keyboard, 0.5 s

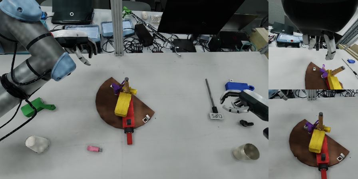R 460 618 300, -97 19 11, 15 24 96, 36, tips -29 110 191, -30 161 192, -52 159 185, -19 106 114, -62 116 85. L -179 542 489, 83 51 -24, -15 -20 -97, 66, tips -66 -91 182, -64 -175 186, -84 -159 173, -37 -102 119, -79 -117 77. Camera 844, 4 86 50, 100 -5 0

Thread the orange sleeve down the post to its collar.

R> z4 L> a30 f25 w29 i1 e4 j1 z9
